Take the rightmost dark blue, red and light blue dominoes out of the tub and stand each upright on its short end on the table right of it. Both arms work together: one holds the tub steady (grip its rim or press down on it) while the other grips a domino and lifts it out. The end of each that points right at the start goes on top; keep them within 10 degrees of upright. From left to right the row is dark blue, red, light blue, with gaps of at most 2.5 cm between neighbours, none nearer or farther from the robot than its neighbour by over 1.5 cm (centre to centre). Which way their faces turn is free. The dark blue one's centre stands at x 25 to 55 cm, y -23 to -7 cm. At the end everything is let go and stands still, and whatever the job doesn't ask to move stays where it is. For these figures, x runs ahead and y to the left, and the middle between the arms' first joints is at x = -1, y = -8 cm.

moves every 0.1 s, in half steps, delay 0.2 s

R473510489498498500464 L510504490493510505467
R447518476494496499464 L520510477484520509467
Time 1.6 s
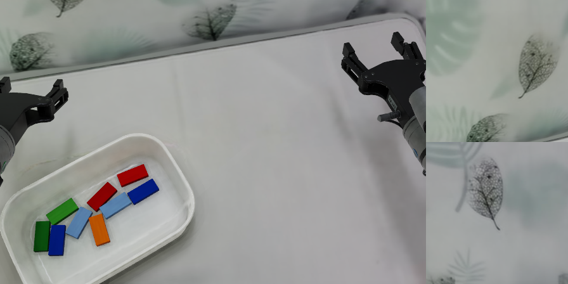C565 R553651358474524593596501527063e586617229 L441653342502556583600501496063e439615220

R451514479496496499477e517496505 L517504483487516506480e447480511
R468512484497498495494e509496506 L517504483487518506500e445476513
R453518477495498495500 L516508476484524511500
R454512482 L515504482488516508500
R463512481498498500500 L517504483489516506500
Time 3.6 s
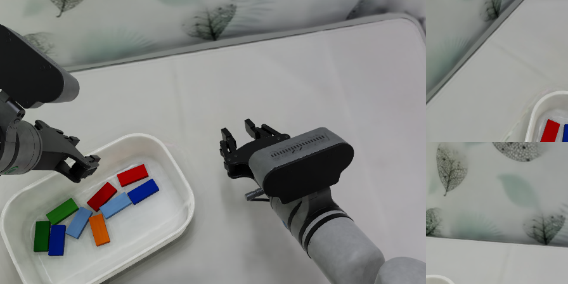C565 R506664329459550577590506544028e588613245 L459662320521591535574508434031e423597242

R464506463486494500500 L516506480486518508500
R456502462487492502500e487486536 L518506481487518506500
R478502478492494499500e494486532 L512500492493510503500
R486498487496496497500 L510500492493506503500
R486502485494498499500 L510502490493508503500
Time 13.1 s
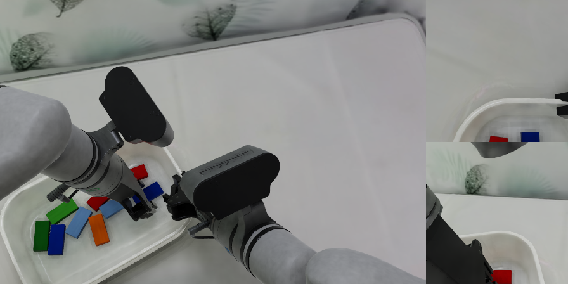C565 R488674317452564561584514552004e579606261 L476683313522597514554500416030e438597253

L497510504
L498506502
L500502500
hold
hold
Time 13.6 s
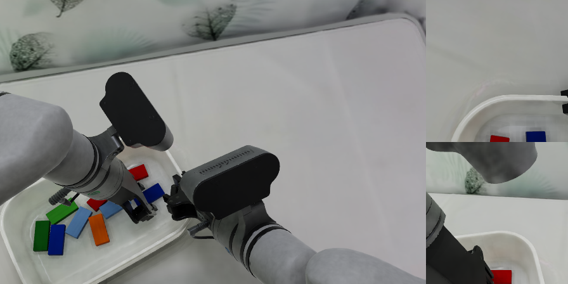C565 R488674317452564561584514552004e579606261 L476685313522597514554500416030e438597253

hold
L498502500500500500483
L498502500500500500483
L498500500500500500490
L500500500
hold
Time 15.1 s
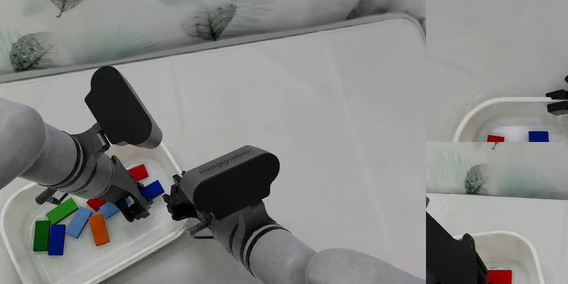C565 R488674317452564561584514552004e579606261 L476676312531593519552500415018e431598247

L497446493515502472500
L497446495515500470500
L494468497507498481500
L492492497
L498498500
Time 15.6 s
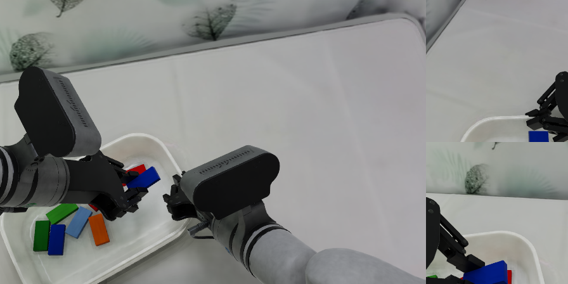C565 R488674317452564561584514552004e579606261 L476664311551582528550499413018e422600237

hold
hold
R500500500500500500523 L502498500508502487500
R500500500500500500523 L506496499515504474500
R502490498497500504517 L505500495513500470500
R503482494497502508500 L509494497514500468500
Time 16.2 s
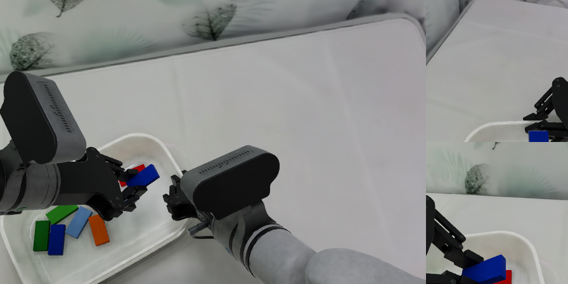C565 R488674317452564561584514552023e580606262 L476663310559574531547499412018e422602233

R507470493494504513500 L510494500514500468500
R508460487489506518500e535486508 L510494500514500468500
R505448483486508522500e540486503 L513494496514502468500
R502440476486508524500 L511494496514502468500
R503464484491506517500 L510492500508500479500
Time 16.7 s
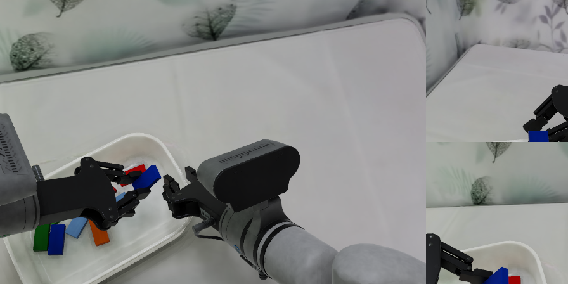C565 R488665314446561558583529547025e585605262 L478662310577550539545500411018e425606229

R504472487491504515500 L510490502507500481500
R497460481491504519500 L508490501512504480500
R493458481491506517500 L508492499508502479500
R496478487494504509500 L507488505506502489500
R491500503495502505500 L503490507
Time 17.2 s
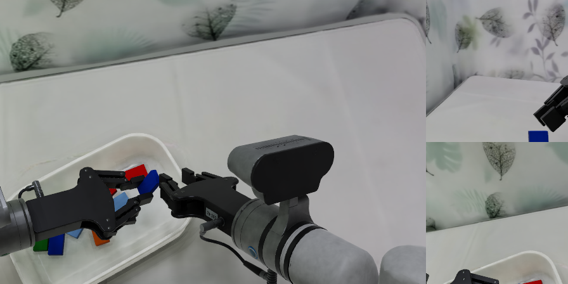C565 R488655309439557555579545541025e591604260 L480662309585533541544500410018e428606234

R484510509495502505500 L501494506
R482508509497502506500
R483506505
R487504506499500504500
R487502506
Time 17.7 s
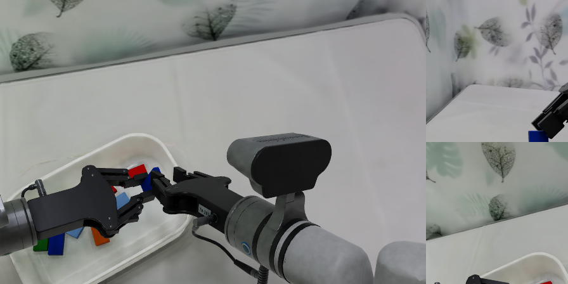C565 R485655310438556555578550538025e590605259 L481661309586530541543500410018e429603240

R489504506497500504500
R487504504
R489504504497500504500
R491502503
R496500501
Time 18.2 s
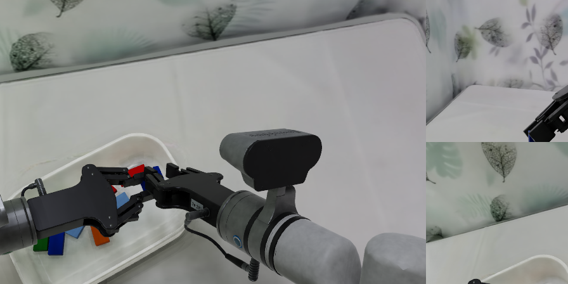C565 R483656312436555554577552537025e588606259 L480660310586530541543500410018e429603240

R496500497
hold
hold
hold
R498500500500502502480
R500500500500502500480
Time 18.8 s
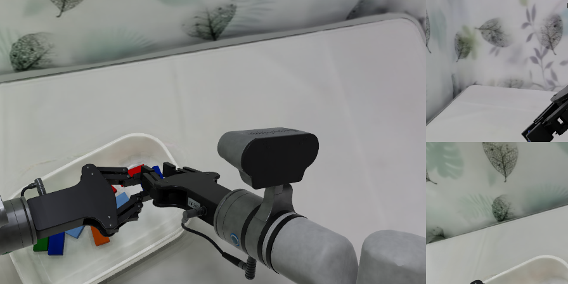C565 R482656312436555554576553537025e588606259 L480660310586530541543500410018e429603240

R500500500500500500489
R504502503
R504502503
hold
hold
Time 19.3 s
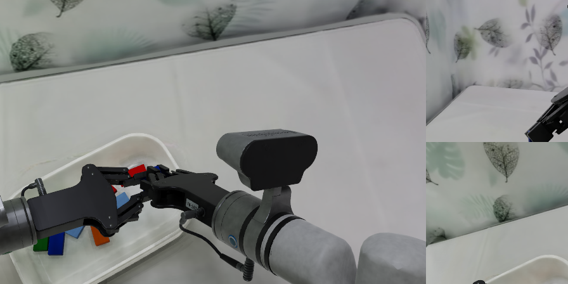C565 R481656312436554554576553537007e587606259 L481660310586529541543500410018e429603240

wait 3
L498500500500498500514
L498500500500498500513
L501502496498500498508e501496506
R495498495 L505500495e502494511
R495498495 L504496499
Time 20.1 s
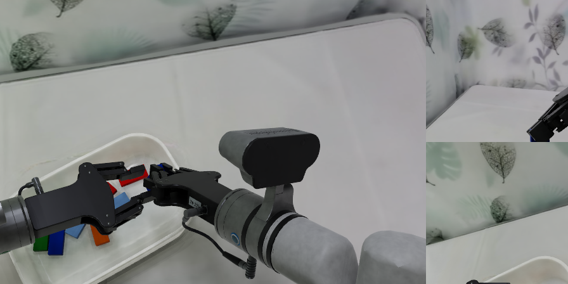C565 R482657313436555555577553537007e588606259 L480660310586530542544500410030e428604239

R497498495 L504496499
R503490496 L491492492
R507482495 L478490486
R520484502501500496500 L468496488496502509500
R529486507503502492500 L468500496493502517500
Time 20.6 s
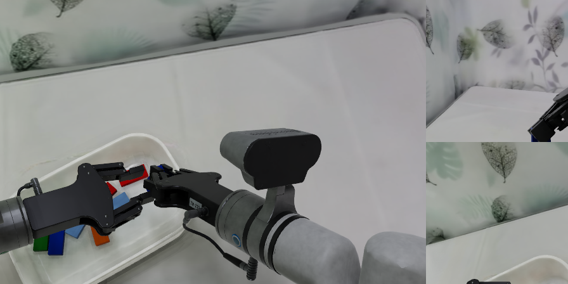C565 R483656312436554554576553537007e588606259 L479660310586529542544500410030e428603239

R533498518507506483500 L472508497489502527500
R531510522510506477500 L480512498484502534500
R525514521510506477500 L484510501485504536500
R525516519510506477500 L484512501485504536500
R529516519510506475500 L483512503487504536500
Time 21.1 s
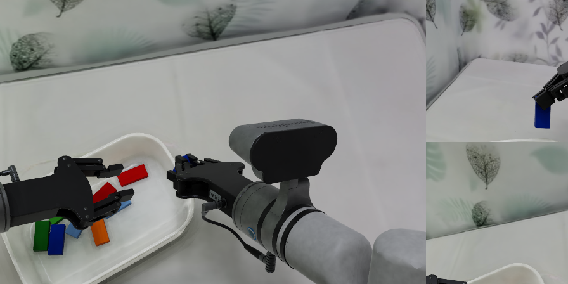C565 R491656316446560560584540536007e589604262 L472659310578550537544499410030e422603232

R529516519510506475500 L487510506487504538500
R529514519510506475500 L484508507485504538500
R527514517508504475500 L486506510485506536500
R525520517508506477500 L484506507485506536500
R526524515510506477500 L486506508485506536500
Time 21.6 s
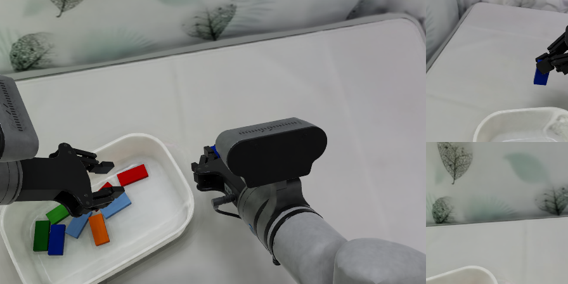C565 R500661322465564568593515533007e582604264 L468662312558577527543499410030e418597237

R515538509507502485500 L486506508486504534500
R507544505503500494500e487500502 L489504506488504530500
R504542501e491498503 L489504504492504525500
R499530504 L491504503493504519500
R498524502 L496504499493502515500
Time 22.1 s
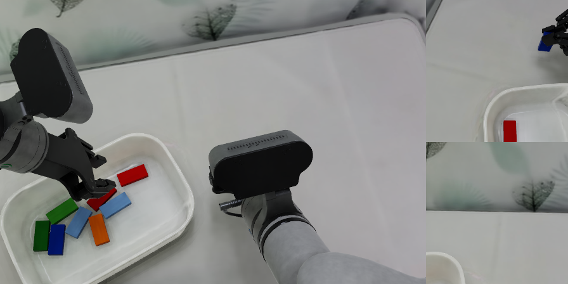C565 R507670325477565573595501530007e577604264 L465663314534593516542500409030e422588250

R492522497 L498502500494502511500
R491520494 L496504497494502509500
R493516495 L496504497495502507500
R493512495 L498502498497502508500
R492510497 L498502498497502508500
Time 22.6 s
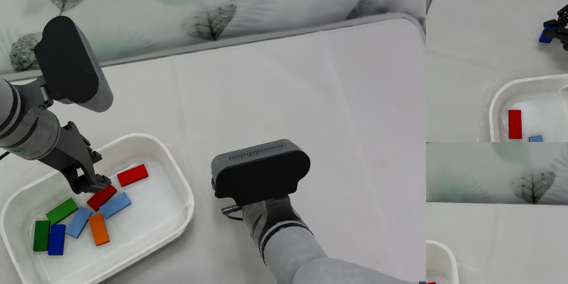C565 R507676326477564573595500530007e576605263 L463664315525596511541500409030e426585256

R492512497e489498504 L499504496497502506500
R492512497e489498504 L499504496497502506500
R492506499 L499502496497500506500
R494502497
R492500497 L499502496
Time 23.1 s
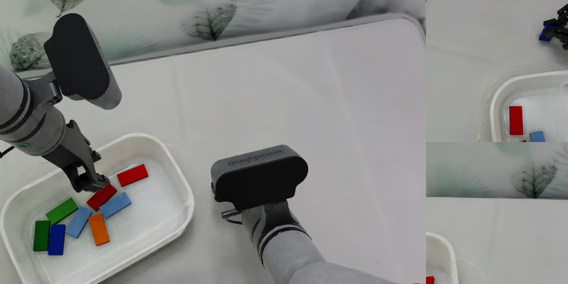C565 R507679326477564573595500530007e575605263 L463664316520597509540500409030e428583258

R492500497 L499504496
R494500497 L499504496
R494500497
R492500497
R494500497
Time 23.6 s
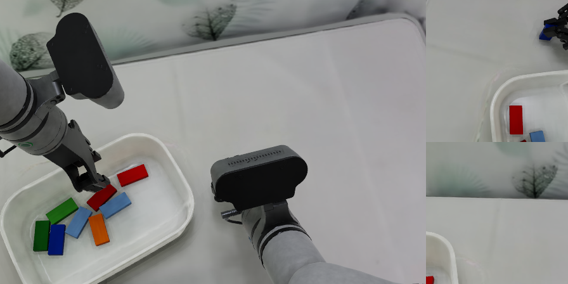C565 R507679326477564573595500530007e575605263 L463664315519598509541500409030e429583259

R494500497
R494500497
R494500497
R494500497
R494500497
R496500497
R496500497
hold
hold
R498500498500500498514
R498500498500500498514
R500500500500500500510
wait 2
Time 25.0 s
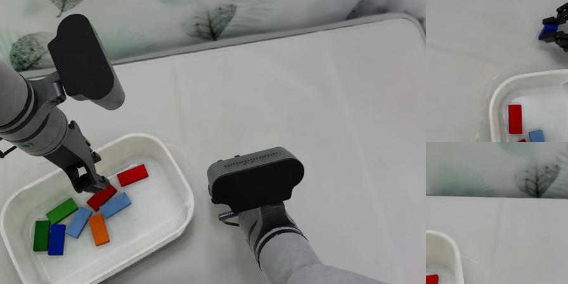C565 R506679325476564573595500531019e575605263 L463664315519598509540500409030e429583259

hold
hold
R503490496
R504478489
R503462482
R504452478
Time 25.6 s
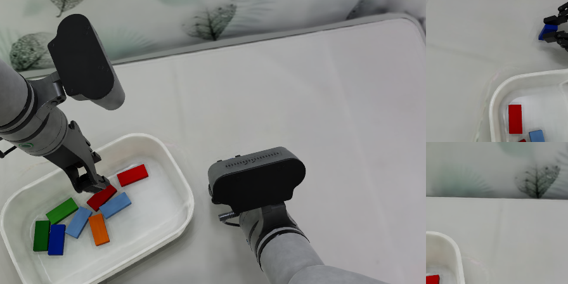C565 R506678324476564573595501531020e575605264 L463664315519598509540500408030e429583259

R474448477497488506500
R445448478496476513500
R436468481495474515500
R442490482494476511500
R456500486496482509500
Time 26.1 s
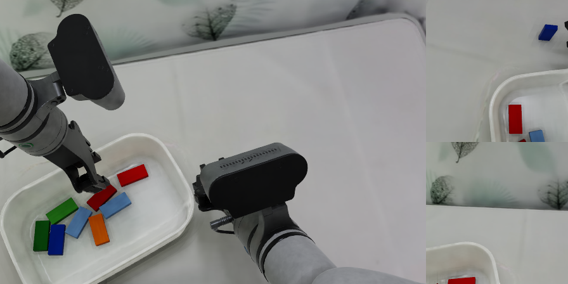C565 R499666318464564568591507541020e579602266 L463664315519598509540500408030e429583259

R474512499499490506500
R487526504
R489526502
R486520498
R490516500
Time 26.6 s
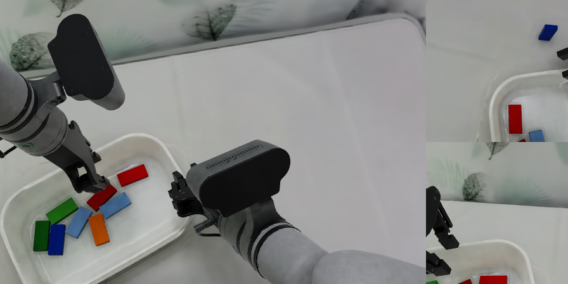C565 R491669316454564562585513550020e580601268 L463664315519598509540500408030e429583259

R492512501500498500500
R492510499
R492510499
R490510498500498502500
R492510501
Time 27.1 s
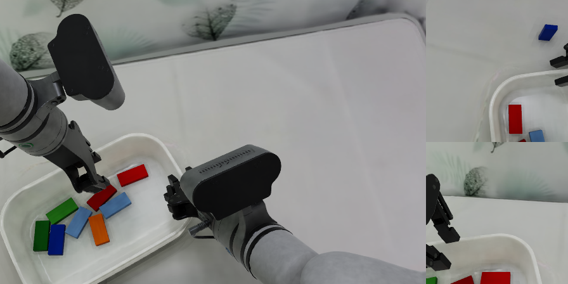C565 R489673317453564561585513551020e578602267 L463664315519598509540500408030e429583259

R496508499
R496502497
hold
hold
hold
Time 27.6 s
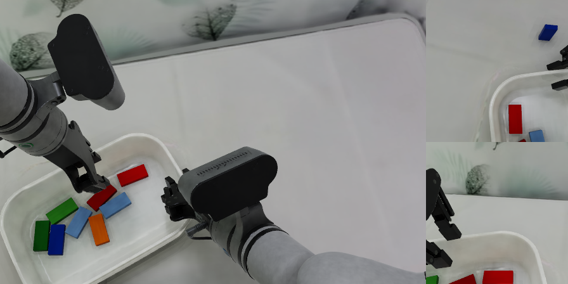C565 R488674317452563561585514552020e577603266 L463664315519598509540500408030e429584259

R498500500500500500479 L520522503501500496500
R498500500500500500479 L537546509501502494500
R500500500500500500490 L543548508503502494500
L535552508503500494500
L529562507
L516540503
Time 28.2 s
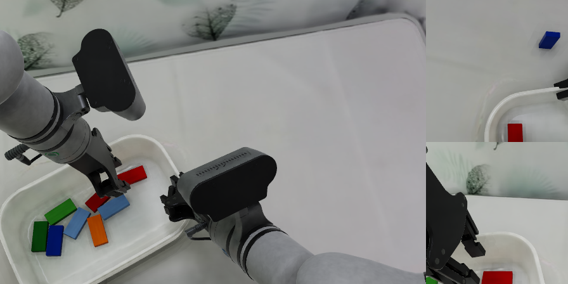C565 R488674317452563561584514552004e577603266 L469673317523597510539500408030e434587259

L513522504
L505528507
L508526503
L509518504
L513508494
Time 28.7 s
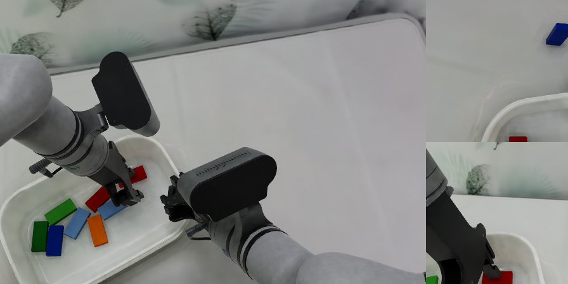C565 R488674317452563561584514552004e577603266 L472683317523597510539500408030e440589259

L517506483
L515506474
L511506472
L503500480
L498494487
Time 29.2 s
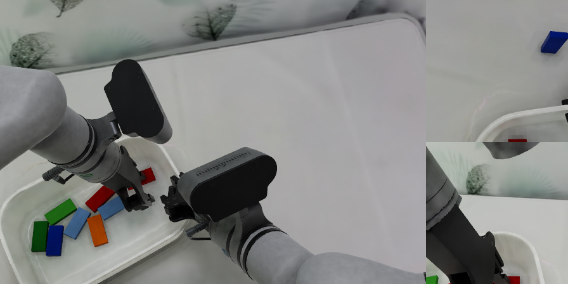C565 R488674317452563561584514552004e577603266 L476684316524597511540501408030e440591258

L487492506502498500500
L478494520506500501500
L478496522506498503500
L483496517506498503500
L492496513
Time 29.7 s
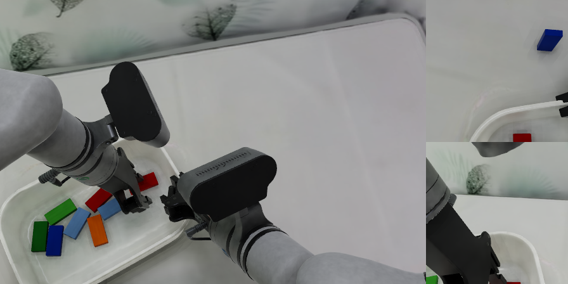C565 R488674317452563561584514552004e577603266 L474683316523597512539502408030e438592257

L493504505
L495510503
L498512502
L502506500
L504506501
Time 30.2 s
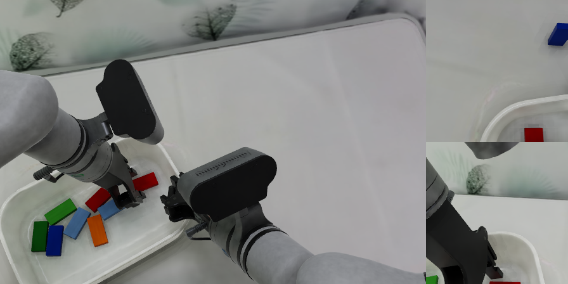C565 R488674317452563561584514552004e577603266 L472684318522597514539504408030e438592257

L502510500
L500510500
hold
hold
hold
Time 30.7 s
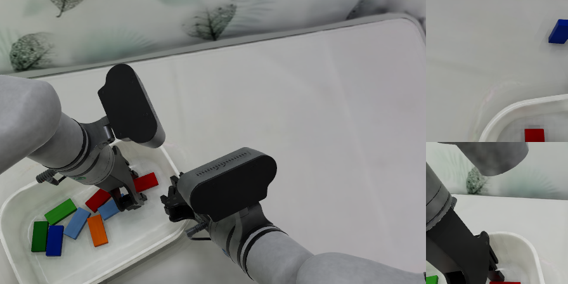C565 R488674317452563561584514552004e577603266 L472685318522597514539504408030e439592257

hold
L500502500500500500484
L500502500500500500484
L500500502500498500490
hold
hold
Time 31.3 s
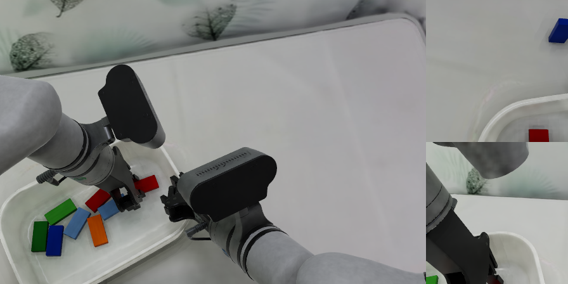C565 R488674317452563561584514552004e577603266 L472686317522597514539504408018e439592257

hold
L500500502500500498506
hold
L498482498501500496500
L495464495503500494500
L489450492506498487500
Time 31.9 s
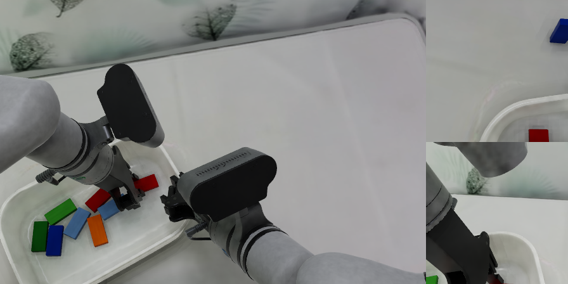C565 R488674317452563561584514552004e577603266 L473685318523596514539504408018e438592256

L490444486507498481500
L493444484510496475500
L499446484511496472500
L499450484512496470500
L501448484514498468500
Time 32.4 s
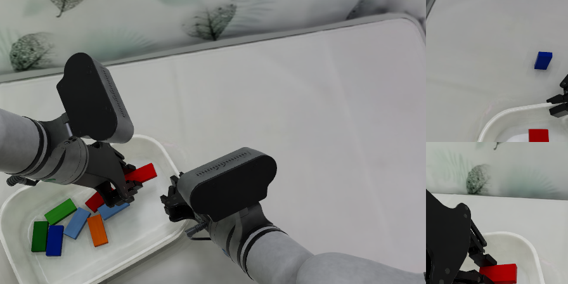C565 R488674317452563561584514552004e577603266 L473671316538590522540505409018e426594248

L498472489507498481500
L495494495
hold
hold
hold
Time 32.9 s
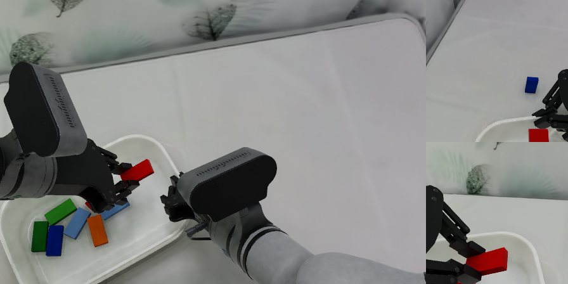C565 R488674317452563561584514552004e577603266 L474663313552581528542505409018e419598238

R500500500500500500523 L505496497506498487500
R500500500500500500523 L509496495511498473500
R500492498497500504517 L510500490512496468500
R503482494495502507500 L514498490512496466500
R504468491491504515500 L514498490512496466500
R506460487491506519500 L514496490510496465500
R505448481488506522500 L514494488510498467500
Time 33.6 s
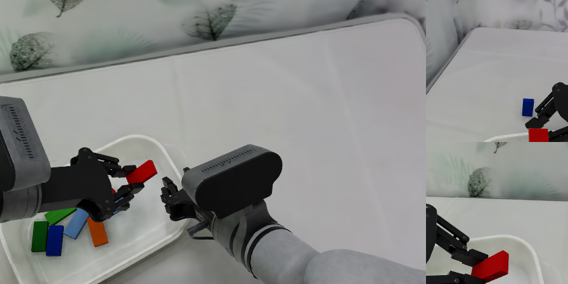C565 R488672316450563560584518551025e580602266 L476662312569563537543506410018e421603230

R503438474485508526500 L516494491512498468500
R502462486491506517500 L511496494506498479500
R502470486491504515500 L513494496505498481500
R495460481489506518500 L513490498510500479500
R495458483489506518500 L513496494506500479500
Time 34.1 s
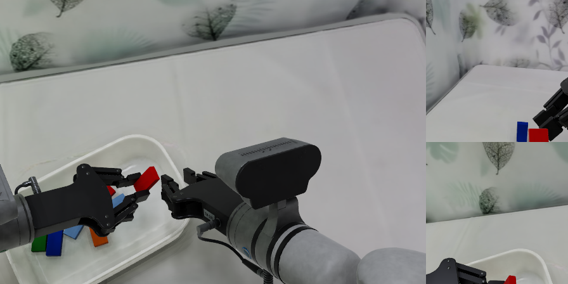C565 R488659311442558556581540543025e589601265 L478661310581538544546504411018e426607229

R498478489494502509500 L510492500504500487500
R491500503497502506500 L508494501
R482508509497502506500 L504496503
R480508509497500506500 L504498501
R481504507497500506500 L504496501
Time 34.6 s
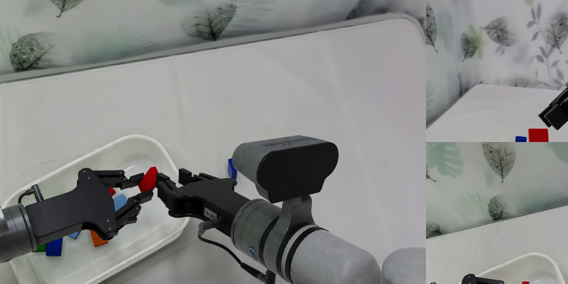C565 R487654309438556555579548539025e591601263 L479661309584530545547502412018e428607233

R483504505 L504496499
R484502501 L507494495
R484502501497500506500 L512492492
R484504501497500506500 L514492490
R484502501 L516490489503506496500
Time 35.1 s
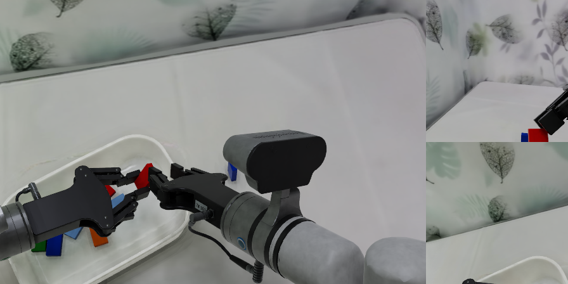C565 R484656312438555555578551537025e589602264 L478662311583531547549502413018e428607233

R486500500 L519486487503508496500
R488498498 L521484485501508494500
R491498496 L523484484501508494500
R492498497 L525484484503508494500
R492498497 L525484484503510494500
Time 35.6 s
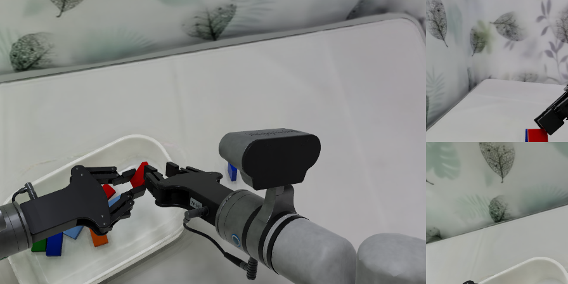C565 R483657312437555555577552537025e588603263 L477663311582532548550502414018e428606233

R494498497 L525486484503510494500
R492498497 L525484486501510496500
R492498497 L525484484501508496500
R492498497 L525484484503508494500
R494498497 L525486484503508494500
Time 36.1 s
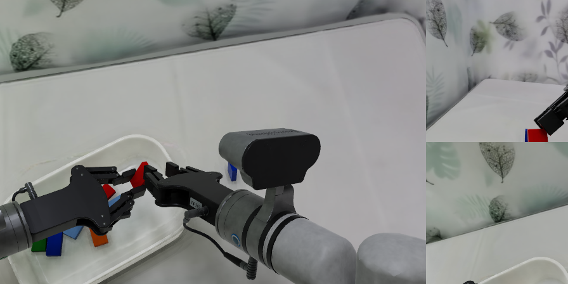C565 R483657313437555555577552537025e588603263 L477662312582532548550502413018e428606233

R494498497 L525486484501510494500
R494498497 L525484484501508494500
R492498497 L525484486503508494500
R494498497 L525486486503508494500
R494500497 L527486485501510494500
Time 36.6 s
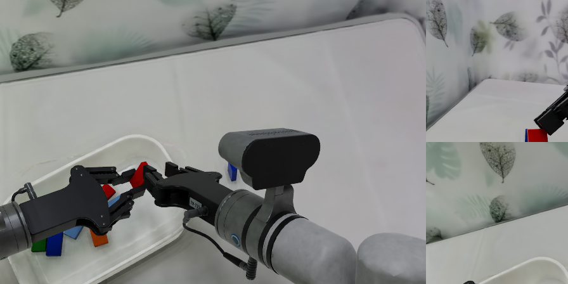C565 R483657312437555555577552537025e588603263 L476662311582532548550503414018e428607232

R494498497 L525486486501510496500
R494498497499500504480 L525484486503510496500
R492498497499498504480 L523484486503508496500
R498502500498500500490 L521486485501508494500
R506506503 L518488489501506494500
